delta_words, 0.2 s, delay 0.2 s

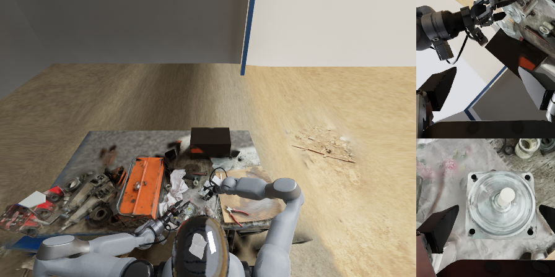R -25 1195 642, -50 82 28, 48 0 88, 98. L -140 1040 507, 63 16 76, -64 65 40, 82. Camera 1244, 0 71 71, 100 0 0

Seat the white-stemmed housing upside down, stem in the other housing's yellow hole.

R down 1 away 1 tipaway 0 close 63 L right 0 close 1
